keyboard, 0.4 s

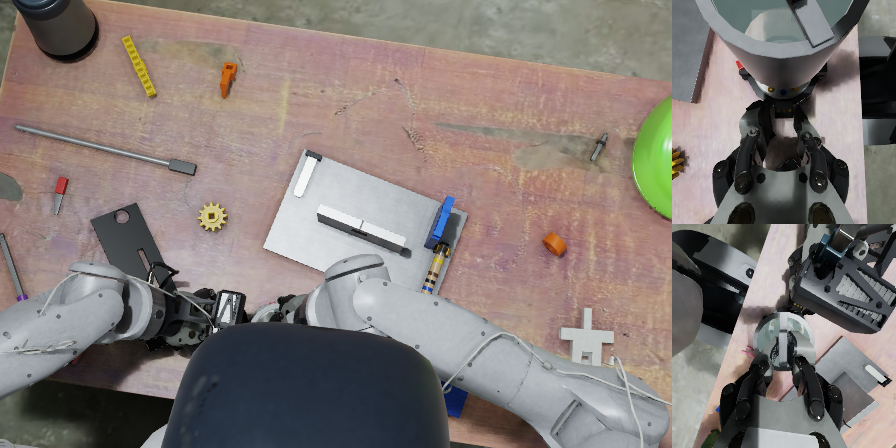R -85 1188 25, -48 86 -15, -29 0 96, 12. L -154 1283 38, 70 70 -11, -16 0 -99, 25. Camera 1303, 0 99 15, 100 0 0

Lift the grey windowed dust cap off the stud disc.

R> d52 r12 w4 e5 x12 L> x25
